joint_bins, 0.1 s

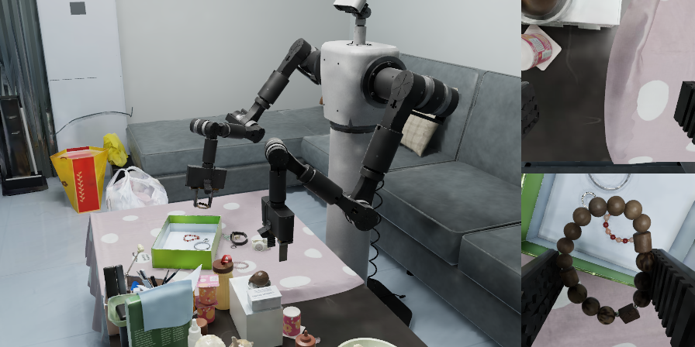R joints -53 89 56 -76 21 92 -57, 573 -99 132, 21 14 -97, 98 0 21, 48. L joints -111 -91 102 -108 -6 129 -16, 483 432 191, -1 -2 -100, 2 -100 2, 80. Camera 984 1680 916, -32 -88 -34, -94 34 0

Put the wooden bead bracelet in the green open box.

130 133 133 144 123 111 125 105 128 128 128 128 128 128 128 255
